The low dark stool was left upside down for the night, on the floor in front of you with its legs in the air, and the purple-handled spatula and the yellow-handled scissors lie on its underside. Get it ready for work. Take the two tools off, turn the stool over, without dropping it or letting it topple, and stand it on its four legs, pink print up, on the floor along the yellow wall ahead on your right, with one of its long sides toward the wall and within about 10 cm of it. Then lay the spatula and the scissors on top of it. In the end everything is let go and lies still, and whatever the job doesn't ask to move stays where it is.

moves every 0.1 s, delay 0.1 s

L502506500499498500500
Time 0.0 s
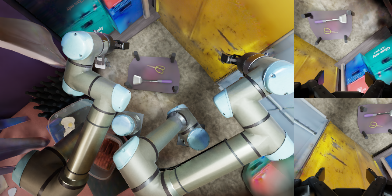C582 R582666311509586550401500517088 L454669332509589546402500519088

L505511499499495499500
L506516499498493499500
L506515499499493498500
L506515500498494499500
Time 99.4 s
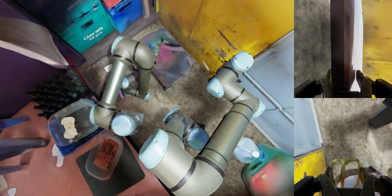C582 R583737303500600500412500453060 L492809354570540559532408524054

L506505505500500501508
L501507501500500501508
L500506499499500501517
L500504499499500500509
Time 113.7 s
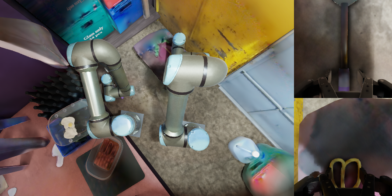C582 R531806363500600500422500437065 L407847314500600500591500541052

L500500500500500500494
hold
hold
hold
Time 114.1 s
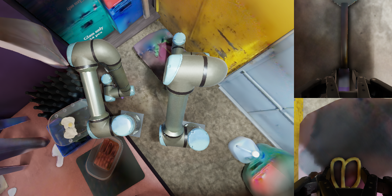C582 R531806363500600500422500437068 L407847314500600500591500541038

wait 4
R500500500500500500514 L500500500500500500472
R500500500500500500514 L500500500500500500472
R500500500500500500513 L500500500500500500474
L500500500500500500485
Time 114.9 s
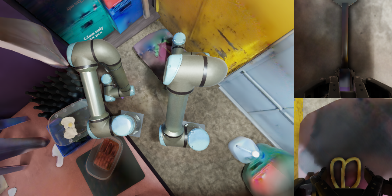C582 R531806363500600500422500437081 L407847314500600500591500541025

L500500500500500500485
L500500500500500500485
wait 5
R500494500
R500488500
R500482500
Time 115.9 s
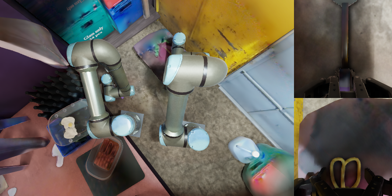C582 R531805363500600500422500437082 L407847314500600500591500541025

R500481500
R500484500
R500484500 L500496500
R501484499 L500493500
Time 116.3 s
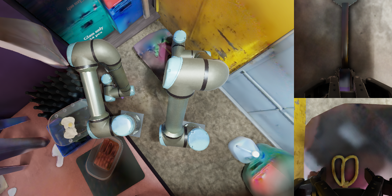C582 R531799363500600500422500437082 L407847314500600500591500541025

R501482499 L500489500
R502482498 L500489500
R502482498 L500489500
R502482498 L500490501
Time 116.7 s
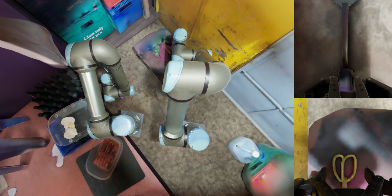C582 R531793363500600500422500437082 L407844314500600500591500541025

R502482499 L500490501
R502484499 L500491501
R504485496 L500488500
R506486494 L500485501
